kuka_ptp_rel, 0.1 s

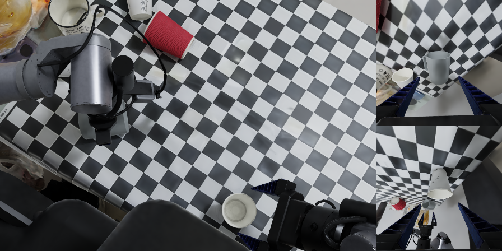R joints -9 -39 5 -122 -81 95 24, 217 -110 125, -13 60 -79, -98 -21 0, 96. L joints -25 61 -23 -131 64 108 85, 242 273 115, -4 5 -100, -77 -63 0, 103. Camera 151 0 1094, 16 10 -98, 51 -86 0

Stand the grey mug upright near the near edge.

R: GRIP(96.8)
L: PTP_REL {A1 1.11, A2 -0.43, A3 -1.45, A4 1.09, A5 -2.53, A6 -1.98, A7 1.12}
L: GRIP(102.8)
